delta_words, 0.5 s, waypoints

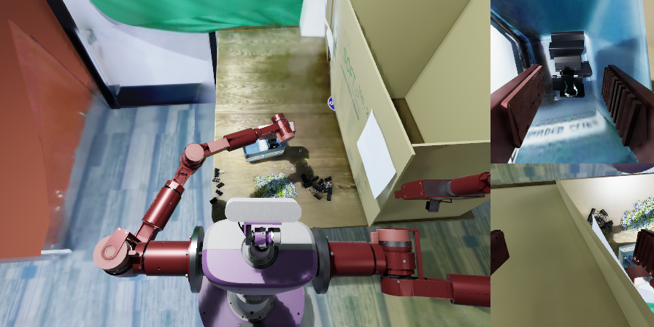R 512 819 365, -5 95 31, -100 -5 -2, 92. L 146 1171 819, 6 94 35, 99 -10 9, 39. Camera 1262, 0 87 50, 100 0 0

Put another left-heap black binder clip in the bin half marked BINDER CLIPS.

L left 51 up 81 near 49 tipnear 6 cw 15 tipleft 4 open 11
